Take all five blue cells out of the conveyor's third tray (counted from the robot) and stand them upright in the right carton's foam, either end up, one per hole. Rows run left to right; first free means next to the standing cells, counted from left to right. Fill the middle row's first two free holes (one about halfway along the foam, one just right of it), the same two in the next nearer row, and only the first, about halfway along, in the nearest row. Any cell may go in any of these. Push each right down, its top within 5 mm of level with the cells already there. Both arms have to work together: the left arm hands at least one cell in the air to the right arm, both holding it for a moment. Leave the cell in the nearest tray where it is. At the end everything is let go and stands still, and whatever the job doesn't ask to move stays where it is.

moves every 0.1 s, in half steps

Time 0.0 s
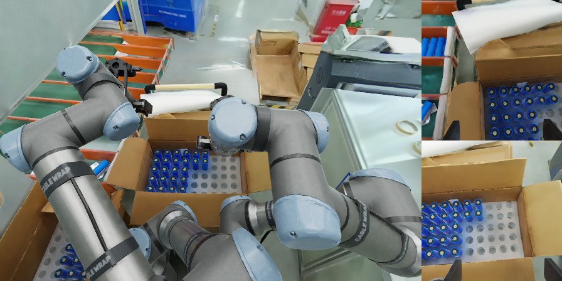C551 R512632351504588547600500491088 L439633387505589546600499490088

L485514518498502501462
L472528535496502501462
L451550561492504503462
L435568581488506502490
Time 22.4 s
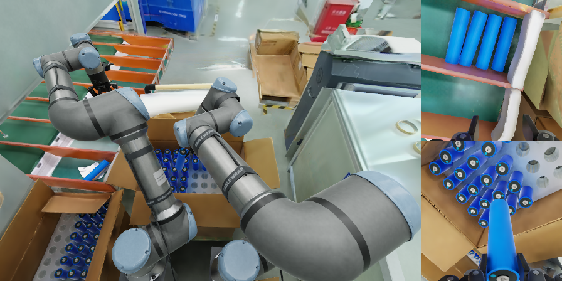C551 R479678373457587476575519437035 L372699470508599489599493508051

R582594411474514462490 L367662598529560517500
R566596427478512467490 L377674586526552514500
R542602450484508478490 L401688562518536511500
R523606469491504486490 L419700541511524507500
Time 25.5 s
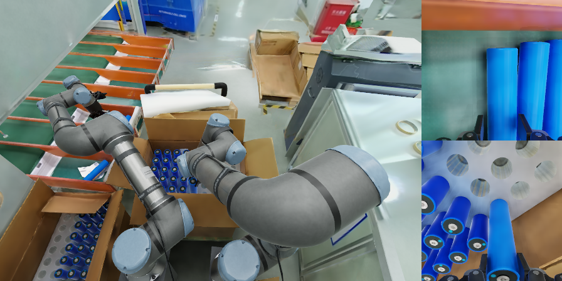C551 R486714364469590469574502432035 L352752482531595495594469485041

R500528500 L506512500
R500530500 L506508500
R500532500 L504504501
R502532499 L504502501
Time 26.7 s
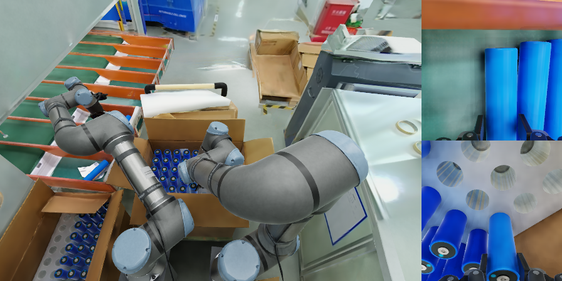C551 R486725364469590469574502432035 L353753482531595495594469485041

R500534500
R502532499
R502532499
R500530500
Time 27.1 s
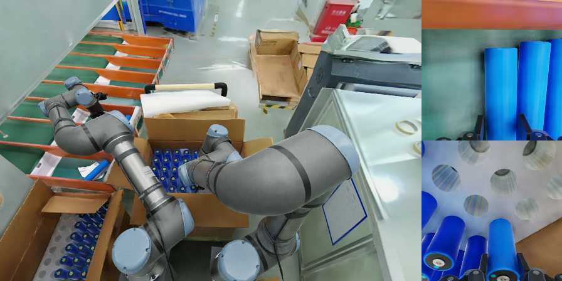C551 R486729364469590469574502432035 L353753482531595495594469485041

R500528500
R500526500
R500518500
R500512500
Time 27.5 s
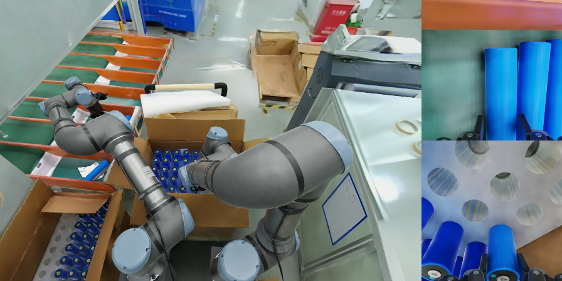C551 R486732364469590469574502432035 L353753482531595495594469485041

R502508499
R502504499
hold
R500500500
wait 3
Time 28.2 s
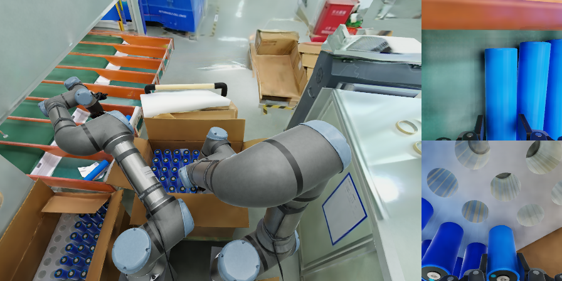C551 R486732364469590469574502432035 L353753482531595495594469485041

R500500500500500500514 L500500500500500500460
R500500500500500500510 L500500500500500500460
R500498500500500500510 L500498500500500500460
R500498500500500500510
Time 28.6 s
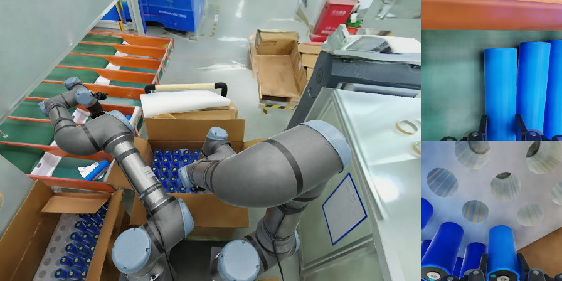C551 R486732364469590469574502432047 L353753482531595495594469485033

R500488500500500500510 L499494503500500500468
R500480500 L499492503500500500468
R500462500 L494466515500500506468
R500448500 L493446522501500510490
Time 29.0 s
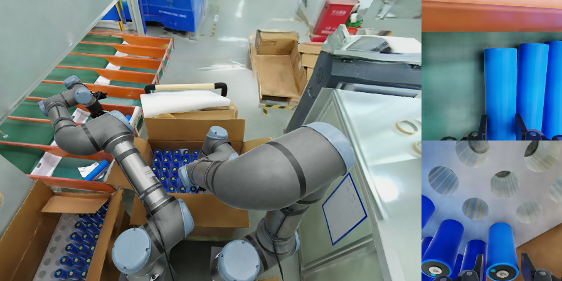C551 R486730364469590469574502432045 L353751482530595495594469485033

R501422502 L497434522503500528490
R501402502 L505426520507500546490
R499376504 L513404513510500554490
R498356505503498503500 L523388505509500556490
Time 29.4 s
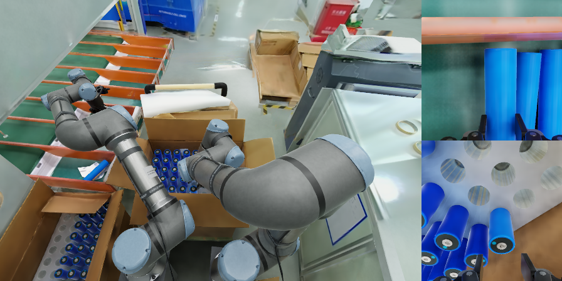C551 R486719364469590469574502432045 L353743485515599497598485485033

R487344517507496508500 L534352499508500542490
R478338529512494515500 L540322495505498528490
R465342546517492524500 L559308475496488512490
R455346560521490531500 L576304455490478501490
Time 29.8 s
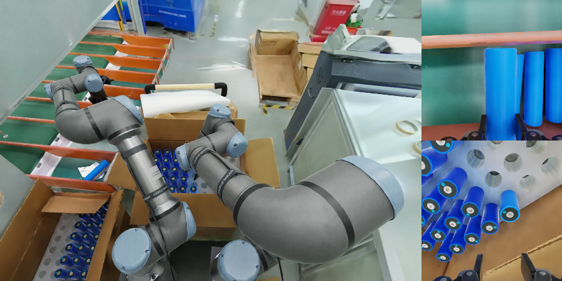C551 R483700368465589472575509434045 L357723484502600499599498486033

R446352571525488536500 L600316428481462494490
R440356578528486539500 L616328407475452488490
R437358583529484541500 L628338393470442485490
R436358585531484542500 L636346384467438484490
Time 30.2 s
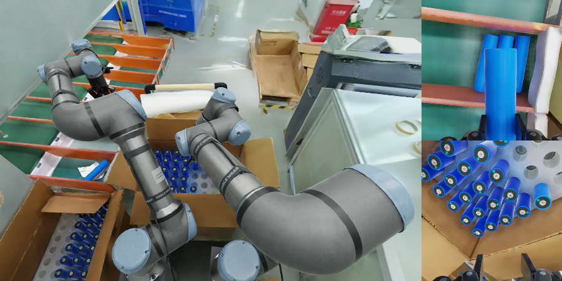C551 R476683377452585479575527440045 L370702474507599490600494505033

R434358586532484544500 L642352377467434484490
R434360586532484544500 L644358372466434482490
R434360586532484544500 L649364367464432483490
R435360588531484542500 L650372364464432481490
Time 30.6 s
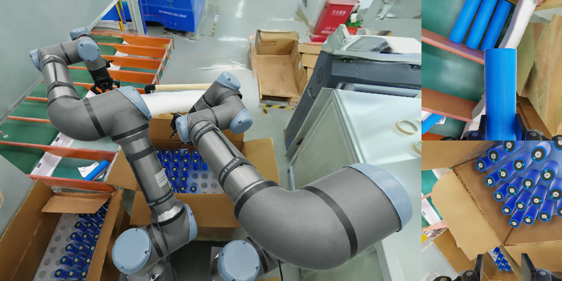C551 R468666387439578486572548450045 L387685459518596480594489533033

R435360588531484542500 L655380360462430481490
R436362585529484543500 L656388358461430479490
R439372580529486541500 L659396355461428479490
R441382575526486538500 L661402352461428479490
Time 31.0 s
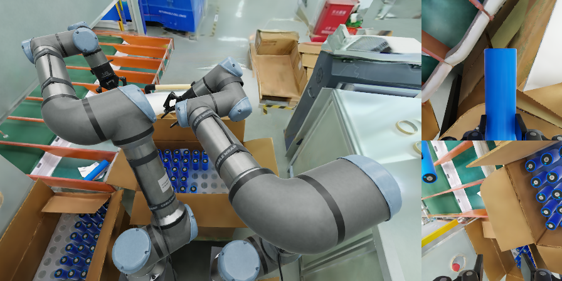C551 R460650397427567491565566462045 L405671442533590473579490561033

R439410569524488532500 L657410353461430479490
R437434564519490525500 L652416357463432479490
R440468554515494518500 L632426374466440482490
R443494545508496512500 L617436390471448484490
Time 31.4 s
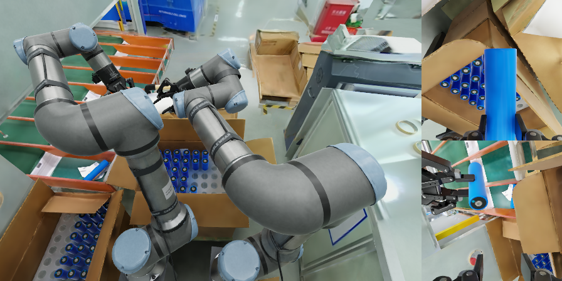C551 R453641405420559493558576470045 L423661426548583471558495581033

R454508533505498509500 L590452416477460489490
R464514523 L567464437482470491490
R475512515 L543478460489480493490
R486508509 L525486474494488496490
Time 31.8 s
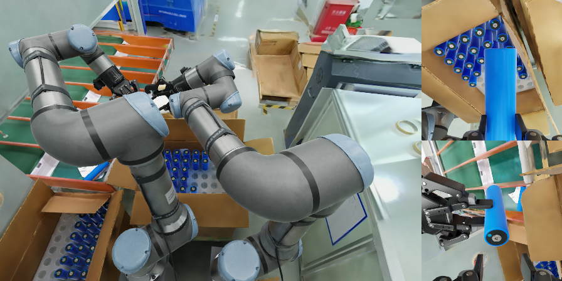C551 R448642408418557493556578472045 L432656417555578472546499589033

R491504505 L514492487497494497490
R496502501 L506496494
L503498497
hold
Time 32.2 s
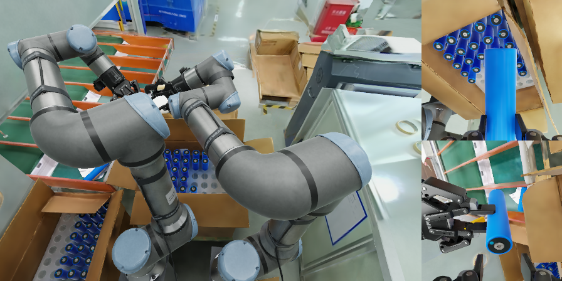C551 R448643409418557493556578472045 L433655416557578472544500590033

hold
hold
R489508506499498498512
R479516512499498498512
R465528521499498496512
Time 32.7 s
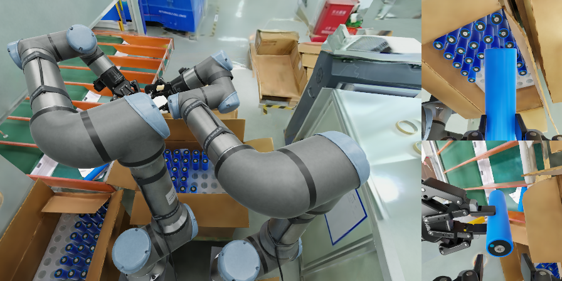C551 R447644409418557493557578472048 L433655416557577472544500590033

R454538526499498498512
R457536523499498498505
R463532521
R473522514
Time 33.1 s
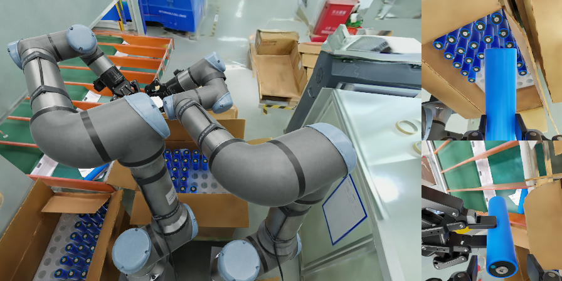C551 R442648412419558492557577472057 L433655416557577472544500590033

R484514510
R491506505
R497502503
hold
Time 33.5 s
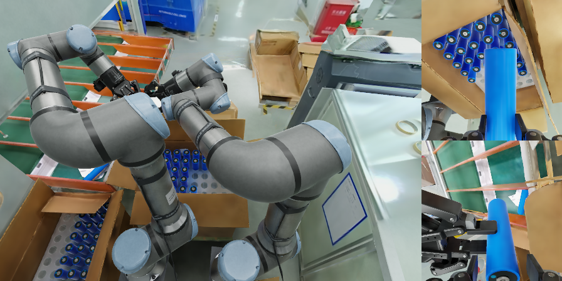C551 R440649412419558492558577472056 L433655416557577472544500590033

hold
hold
R499500503500500500460
R498502501500500500460
R498502501500500500460
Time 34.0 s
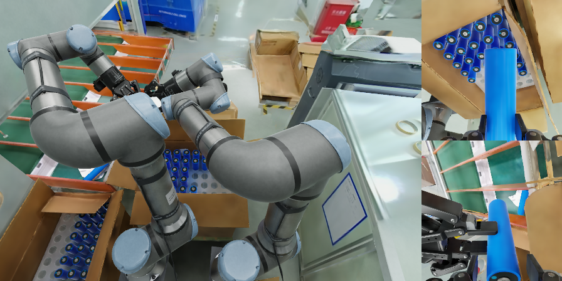C551 R440649413419558492558577472052 L433655416557577472544500590033

R500500500
R500500500500500500460
R502498499500500500466
R502500499500500500466
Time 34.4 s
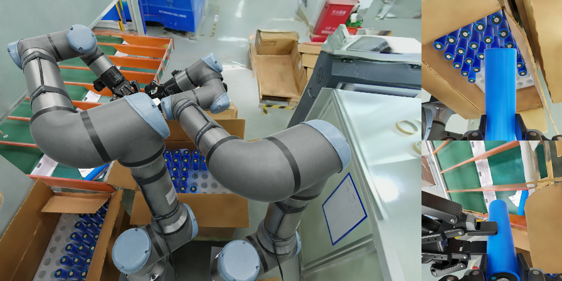C551 R440649413419558492558577472035 L433655416557578472544500590033

R502500499500500500466
hold
hold
R501498497 L500498500500500500518
L500498500500500500518
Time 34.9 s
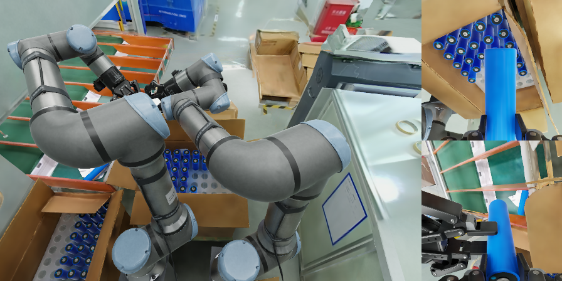C551 R440649413419558492558577472035 L433655416557577472544500590033

L498496501500500500518
L496494501500500500518
R502498499 L482480510501500502515
R504496499 L470464517
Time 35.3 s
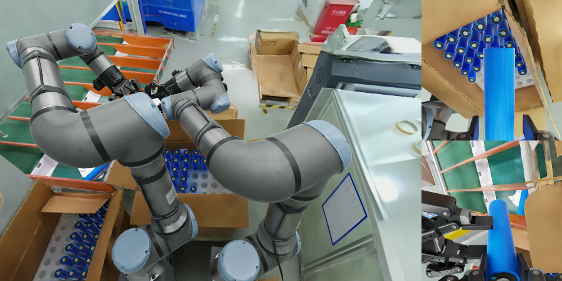C551 R440649412419558492558577472035 L433654416557578472544500590051

R513488494 L450474534506508504500
R522480490 L434488548508518506500
R535486479496502495490 L411524575518534511500
R545492472493504492490 L393556596524546515500
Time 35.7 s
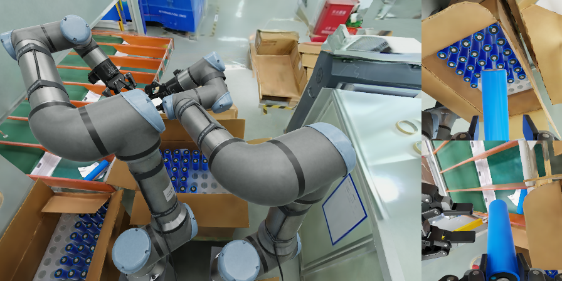C551 R443647411419558492558576472035 L426652422553580471550498586051

R560518458485510482490 L379582615531558517500
R571542448480514473490 L370598627534564520500
R582564438474518467490 L366608633537568521500
R591580431469522460490 L363614636537570521500
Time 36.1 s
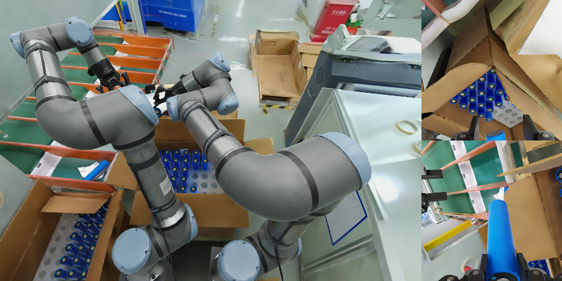C551 R451651405425565491563568463035 L410663436539587471571491570051

R597590426466524457490 L362618634537572521500
R601594423465524455490 L361622630537572521500
R604596420465524453490 L359628626536572519500
R604596420465524453490 L360632622536572519500
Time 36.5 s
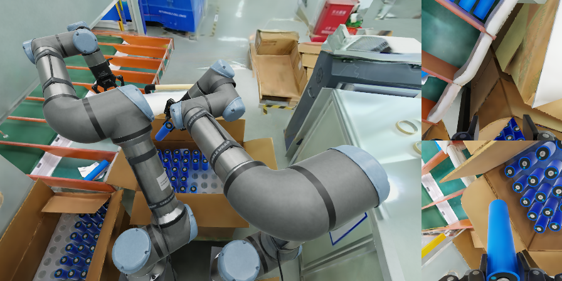C551 R462662396437577488570549448035 L394677452524594476589489544051

R605596418465524453490 L360636616536572519500
R605596418463524453490 L358640610536572517500
R603596418463524453490 L357642606536574517500
R604596420464524455490 L358646604534574518500
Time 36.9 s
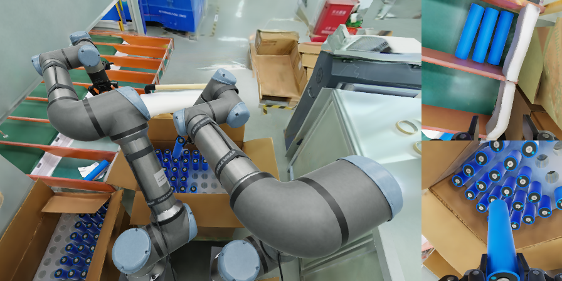C551 R475674387452585481572526435035 L377694466511598486599491514051

R593594426467522459490 L365656595531568517500
R583592434470520462490 L374664588529564516500
R563594449477516470490 L403680567523548511500
R545596464483512476490 L428694548515536507500
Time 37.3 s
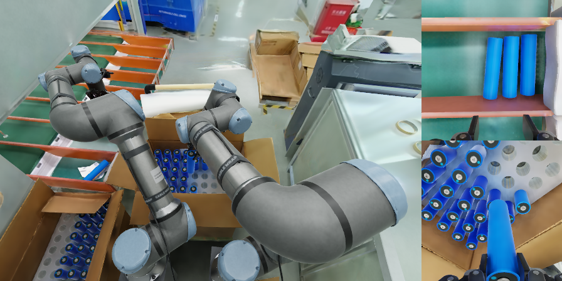C551 R485685378464589474568506427035 L362713477502600497599497487051

R524598479488508485490 L457690528509522495500
R509602490495504491490 L477680514501512485500
R501602496 L489650504494506464500
R496600499 L498622501491502448500
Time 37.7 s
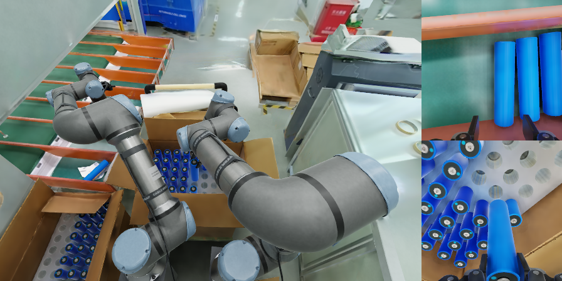C551 R487697377467590472567501426035 L359734479508600498597492479051

R494590500 L499588498488500441500
R492580503 L501566497487500439500
R494562502 L503544497489500451500
R494546502 L503528497493500460500
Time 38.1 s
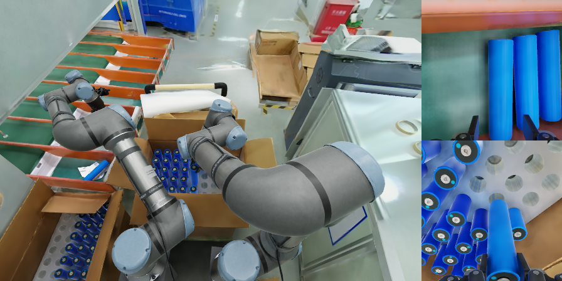C551 R487707377467590472567501426035 L359743479531595493593468480051

R496530501 L501518497495500474500
R496518501 L501510497497500484500
R498510501 L499506498499500492500
R498506501 L499504498
